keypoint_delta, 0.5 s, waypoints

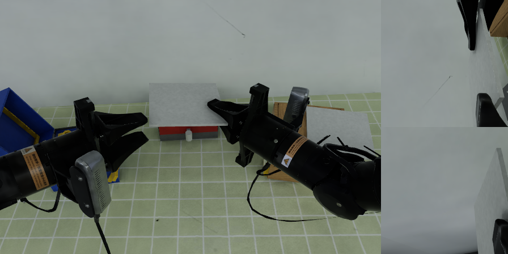R 30 370 375, -70 5 71, -10 98 -16, 4. L -90 348 311, 80 16 58, -8 98 -16, 28. Camera 581, -3 74 67, 100 4 0

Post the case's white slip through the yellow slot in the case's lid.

R500500500499504499500495501 L528505526499499500500508498
